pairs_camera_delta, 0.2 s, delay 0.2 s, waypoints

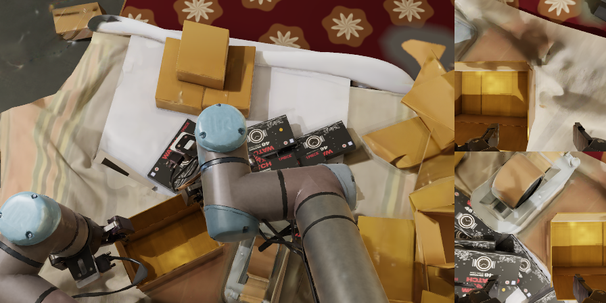R -13 80 1080, -2 37 93, -90 40 -17, 87. L -235 188 1050, 15 31 94, -88 47 -1, 87. Camera 1271, 0 -38 -92

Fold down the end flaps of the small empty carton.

R: position x=-14 y=+9 z=+11 rotation rx=-0.8 ry=+0.4 rz=-1.7 | L: position x=+0 y=+0 z=+0 rotation rx=-0.2 ry=+0.1 rz=-0.5
